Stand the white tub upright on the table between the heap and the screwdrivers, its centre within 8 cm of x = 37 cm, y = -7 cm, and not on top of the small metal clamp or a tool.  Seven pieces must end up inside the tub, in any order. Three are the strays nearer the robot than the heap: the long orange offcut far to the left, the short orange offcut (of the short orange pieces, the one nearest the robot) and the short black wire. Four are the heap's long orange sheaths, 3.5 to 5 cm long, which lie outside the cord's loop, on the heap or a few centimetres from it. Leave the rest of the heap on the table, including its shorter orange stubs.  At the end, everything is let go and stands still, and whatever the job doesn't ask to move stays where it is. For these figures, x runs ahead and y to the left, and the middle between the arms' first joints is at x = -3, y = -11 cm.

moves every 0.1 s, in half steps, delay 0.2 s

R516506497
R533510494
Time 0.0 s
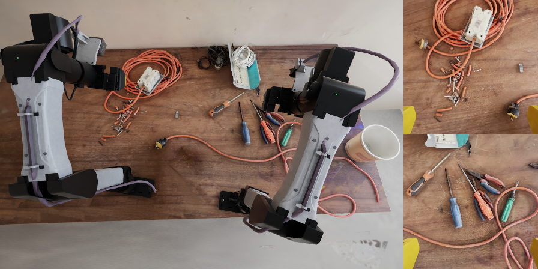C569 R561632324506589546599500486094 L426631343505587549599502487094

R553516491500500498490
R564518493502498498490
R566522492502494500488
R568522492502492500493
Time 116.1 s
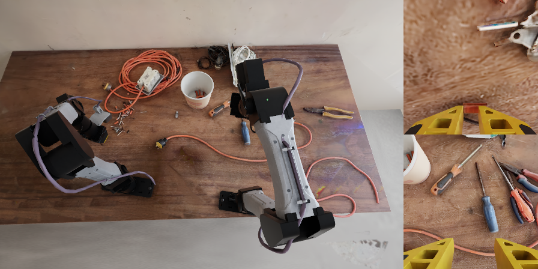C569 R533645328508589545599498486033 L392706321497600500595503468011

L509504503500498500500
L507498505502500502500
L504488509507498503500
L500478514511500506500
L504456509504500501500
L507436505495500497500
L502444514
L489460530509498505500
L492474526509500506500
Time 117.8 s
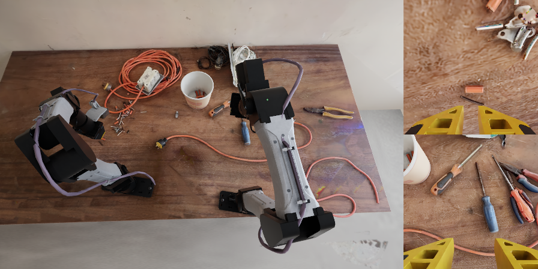C569 R533645328508589545599498486033 L392698322498600499595502469011

hold
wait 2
L500500500504492501500
L502500500507482503500
L507500495509470503500
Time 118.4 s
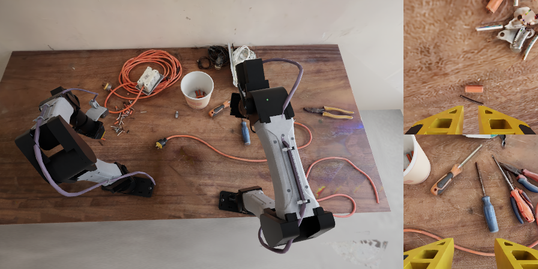C569 R533645328508589545599498486033 L393697322497600500595503470011

L509508492511460502500
L516514487511454502500
L518516485510450500500
L518514485510448500500
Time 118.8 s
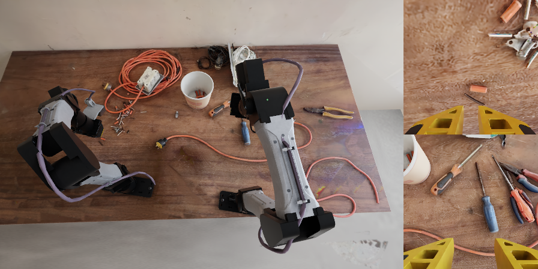C569 R533645328508589545599498486033 L392695323492599507599509486011

L513516483511446502500
L513516483511446502500
L513516481511446502500
L511516482509446503500
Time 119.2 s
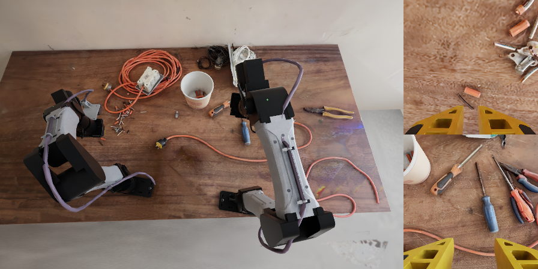C569 R533645328508589545599498486033 L394695323487598514599511512011

L509518482509446503500
L507518481509444503500
L506518479509444505500
L506518479509444505500
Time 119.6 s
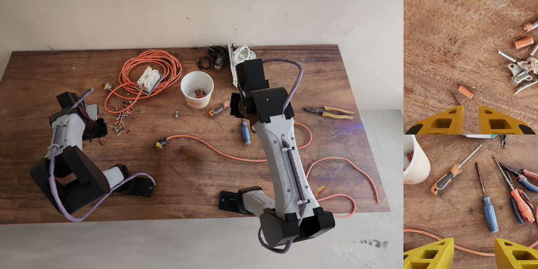C569 R533645328508589545599498486033 L396694323481596518592511537011

L504518479509442505500
L502518479509442505504
L500518480509442506500
L500518480509442506500
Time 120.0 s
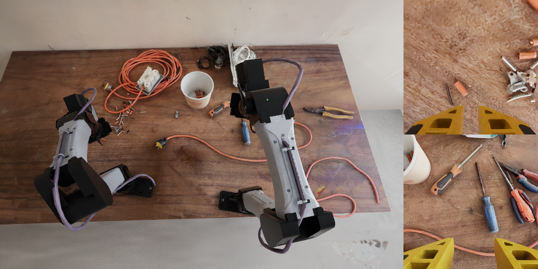C569 R533645328508589545599498486033 L397694323474594520580510559012

L500518478510442508500
L498516478512440508500
L496516476512440508500
L494516477510444508500
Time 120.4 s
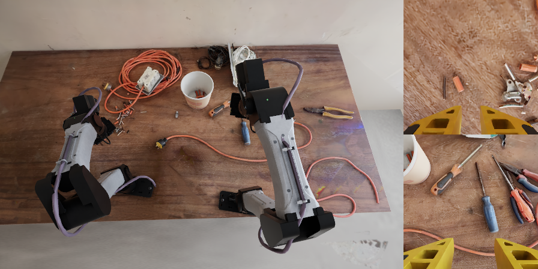C569 R533645328508589545599498486033 L399694323466592520562506578014

L494516477508450509500
L494516477505458507500
L492518477501466508500
L492518477497476507500
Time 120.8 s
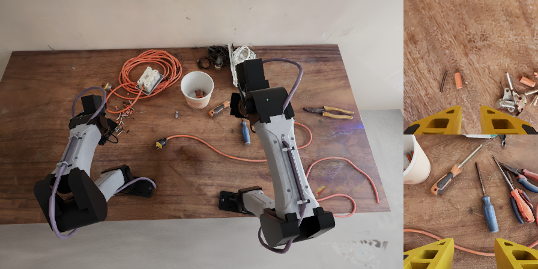C569 R533645328508589545599498486033 L399693323460590518542501591014

L494520477493484505500
L494522477491492504500
L496522476490494502500
L496522476488496502500
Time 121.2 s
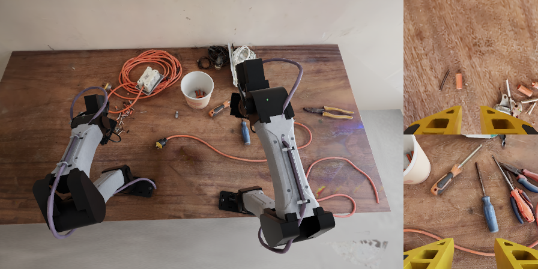C569 R533645328508589545599498486033 L398693323457589518534498594014

L496522476488498502500
L495520481490498502500
L496512489494498503500
L497504494
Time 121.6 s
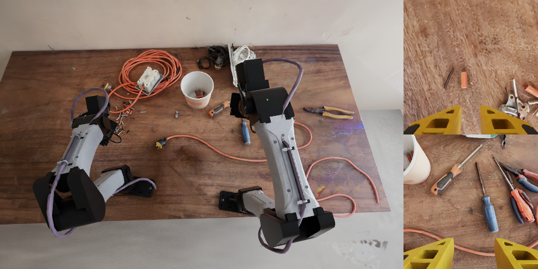C569 R533645328508589545599498486033 L398695321457589514533501594014

hold
hold
hold
hold
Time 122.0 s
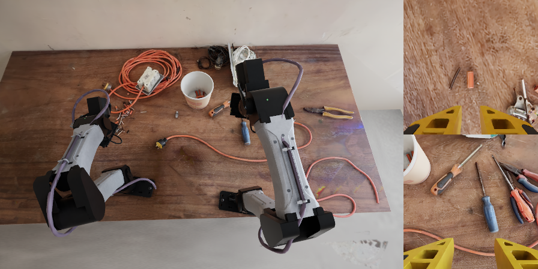C569 R533645328508589545599498486033 L398695320455589512533503594014

L487510506
L473518511502498498500
L467530508
L470536505497502494500
L486540502495506495500
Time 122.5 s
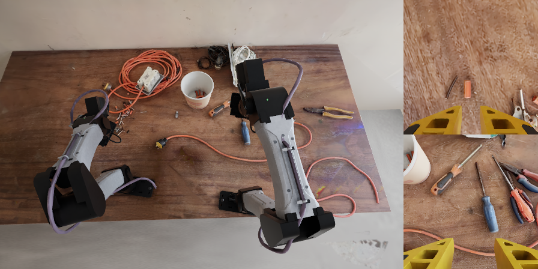C569 R533645328508589545599498486033 L394697322454588513530501596014

L496540501497508494500
L504536497497508494500
L504530497497506494500
L504522499497504494500
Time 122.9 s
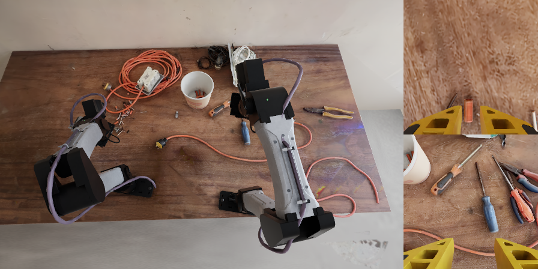C569 R533645328508589545599498486033 L391703322454588513531502595014

L504516501499502494500
L502510502
L502506502
L502504502
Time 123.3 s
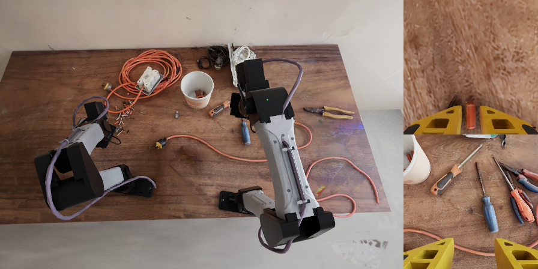C569 R533645328508589545599498486033 L392706322455588512531503595014

L502504502
L502504502
L502504502
L502504502
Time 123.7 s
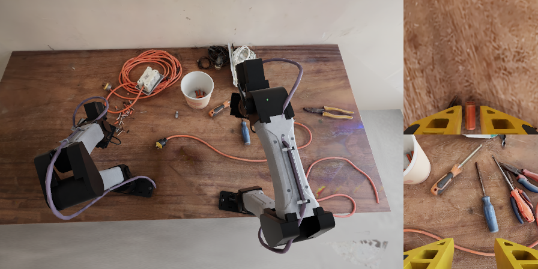C569 R533645328508589545599498486033 L391706322455589513531502595014

hold
hold
hold
L500500500500500500486
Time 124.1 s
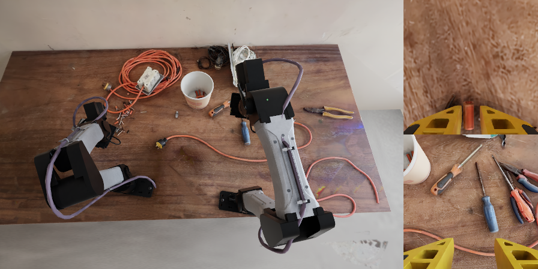C569 R533645328508589545599498486033 L392707322457589513532502595014

L500500500500500500486
L500500500500500500494
L500500500500500500494
L500500500500500500494
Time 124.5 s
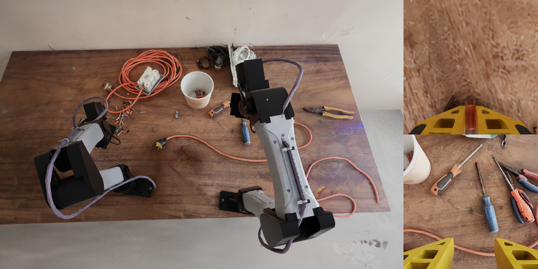C569 R533645328508589545599498486033 L392707322457589513532502595007

L498494502502500502494
L499488504505500503494
L498478511511500504494
L497468515515500505494
L497452507505500503494
L499440496491500497494
L495444507
L489452528509500505494
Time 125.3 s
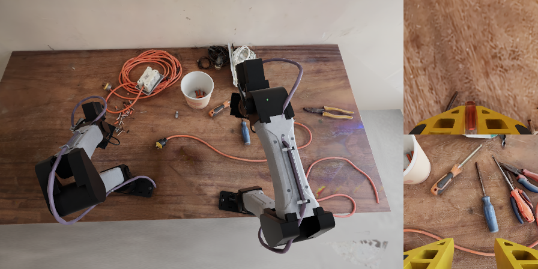C569 R533645328508589545599498486033 L393703319458590509532505595007

L492470522509500505494
L494476513507500503494
L494476513507500503494
L493476516507500503494
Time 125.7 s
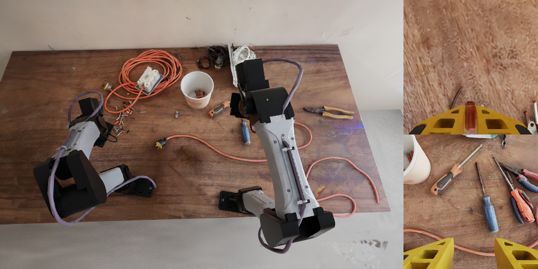C569 R533645328508589545599498486033 L392700321458590510532504595007

L495480515507500503494
L495488509
L498494502
hold
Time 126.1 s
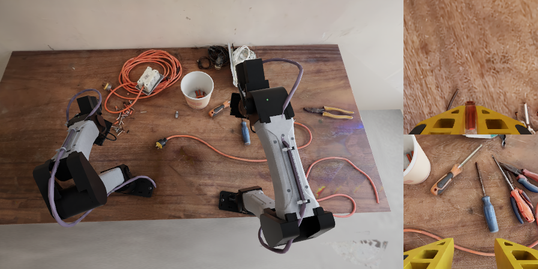C569 R533645328508589545599498486033 L392698323457589513532502595007

hold
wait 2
L516478507500504500494
L533456516498506500494
L548432532502512500494
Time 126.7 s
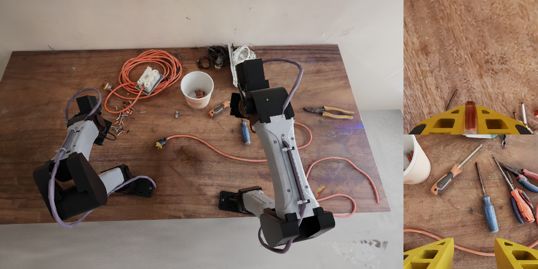C569 R533645328508589545599498486033 L392697322457590511532503595007

L554420543504516499494
L554426541504516501494
L554438539504516501494
L557452535500514500494
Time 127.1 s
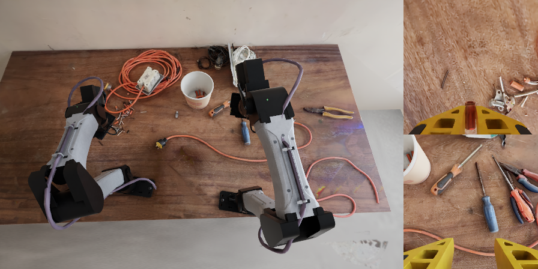C569 R533645328508589545599498486033 L401684327461591515543504590007

L559460536498514500494
L564470539498512498494
L568478539498512498494
L570486538498512498494
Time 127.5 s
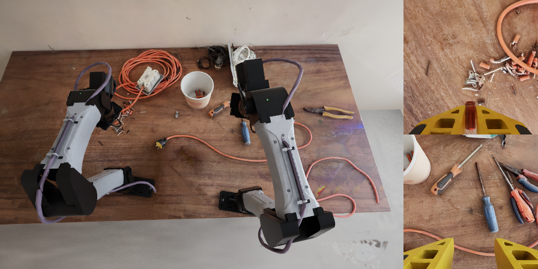C569 R533645328508589545599498486033 L411675333464591518553504585007

L572492540498514498494
L574498540496514499494
L576502537496514499494
L578504537496514499494
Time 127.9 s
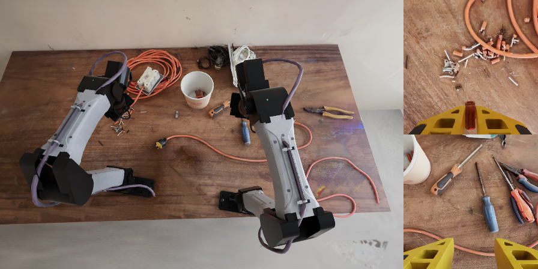C569 R533645328508589545599498486033 L423672339467592521562504579007

L578502537496514499494
L580502537495514497494
L580504537495516497494
L581506534495516497494
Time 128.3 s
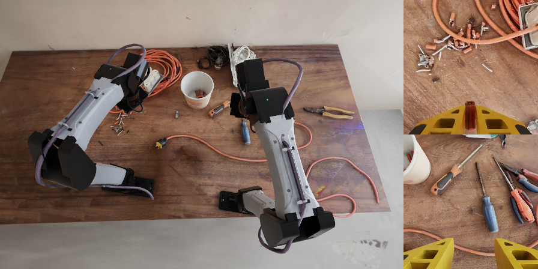C569 R533645328508589545599498486033 L435671346470593523569505572007

L583508534493516497494
L585508534493518495494
L583508534493518495494
L585508532491518497494
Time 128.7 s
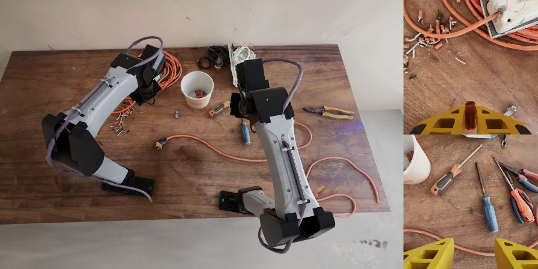C569 R533645328508589545599498486033 L447669353474593525576504564007

L585508532491520497494
L587512531491522497494
L587512531491522497494
L587512531491522497494
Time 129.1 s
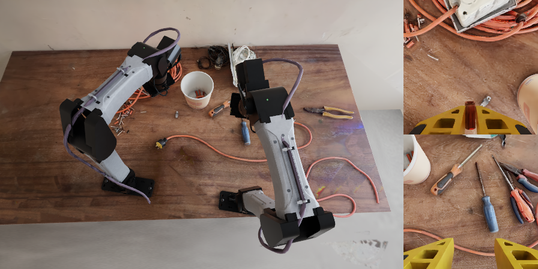C569 R533645328508589545599498486033 L460668360478594525582503557007

L589514531491524497494
L586516529491524497494
L588518529490524500494
L588520529490524500494
